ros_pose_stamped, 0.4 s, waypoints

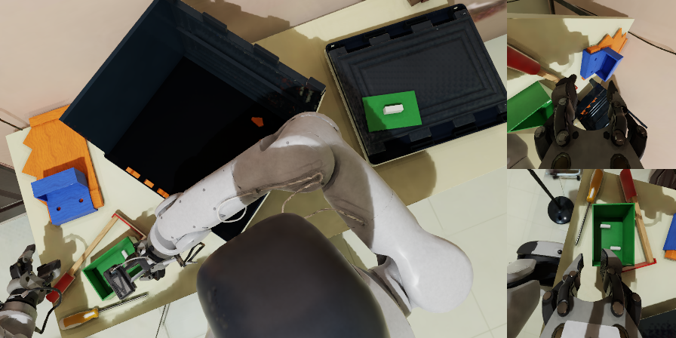R 270 245 99, -10 67 -74, 99 13 -3, 31. L 414 423 120, 67 -30 -68, 73 13 67, 51. Camera 169 -7 1166, 16 -10 -98, -51 -86 0
right_pose: {position: {x: 0.2701, y: 0.2450, z: 0.0991}, orientation: {x: -0.620, y: -0.696, z: -0.230, w: 0.280}}
right_gripper: {position: 0.0307}
left_pose: {position: {x: 0.4142, y: 0.4227, z: 0.1195}, orientation: {x: 0.646, y: 0.649, z: 0.144, w: 0.376}}
left_gripper: {position: 0.0505}

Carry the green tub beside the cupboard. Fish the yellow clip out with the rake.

right_pose: {position: {x: 0.2709, y: 0.2449, z: 0.0996}, orientation: {x: -0.620, y: -0.695, z: -0.230, w: 0.281}}
right_gripper: {position: 0.0316}
left_pose: {position: {x: 0.3593, y: 0.4511, z: 0.0933}, orientation: {x: 0.602, y: 0.768, z: 0.056, w: 0.211}}
left_gripper: {position: 0.0520}
